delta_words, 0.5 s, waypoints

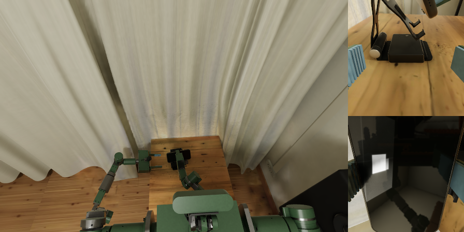R -4 1164 596, -14 50 86, 10 87 -49, 81. L -140 1222 595, 96 26 14, 14 0 -99, 86. Camera 1293, -2 77 64, 100 3 0

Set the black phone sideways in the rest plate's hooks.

R left 11 down 5 away 5 tipaway 1 cw 1 tipleft 1 close 40 L open 1
